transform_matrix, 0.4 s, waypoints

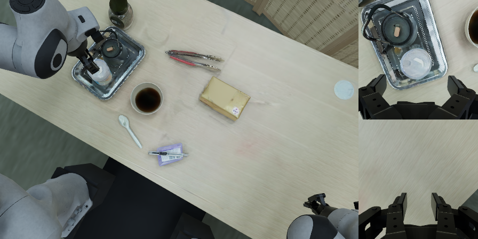R 330 -463 194, -1 0 -100, -80 -60 1, 35. L 446 355 193, 1 -2 -100, -51 -86 1, 85. Camera 312 -34 1001, 11 5 -99, 45 -89 0
right matrix: 0.598 -0.802 -0.009 0.330 -0.802 -0.598 0.001 -0.463 -0.006 0.006 -1.000 0.194; gripper: 0.035
left matrix: 0.863 -0.505 0.015 0.446 -0.505 -0.863 -0.018 0.355 0.022 0.008 -1.000 0.193; gripper: 0.085

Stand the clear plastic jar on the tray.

right matrix: 0.599 -0.801 -0.008 0.330 -0.801 -0.599 0.001 -0.462 -0.006 0.005 -1.000 0.194
left matrix: 0.867 -0.499 -0.002 0.443 -0.499 -0.867 0.003 0.359 -0.003 -0.001 -1.000 0.187
